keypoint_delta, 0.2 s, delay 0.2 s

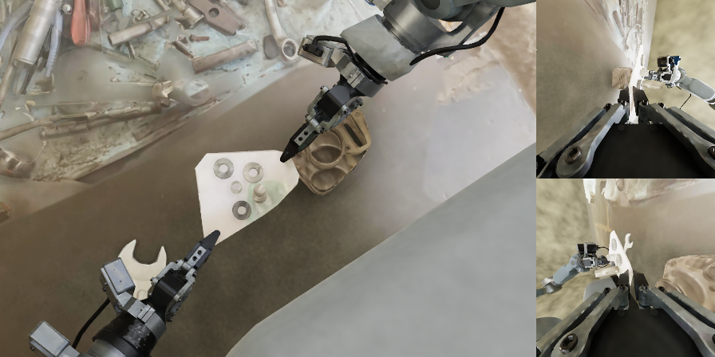R 25 1048 192, -63 47 -62, 33 89 33, 8. L -68 1048 87, 55 38 74, 22 -93 30, 7. Camera 1178, 0 99 15, 100 0 0

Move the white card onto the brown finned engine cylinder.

R558497519490510517488499512 L539502539513504488515491494
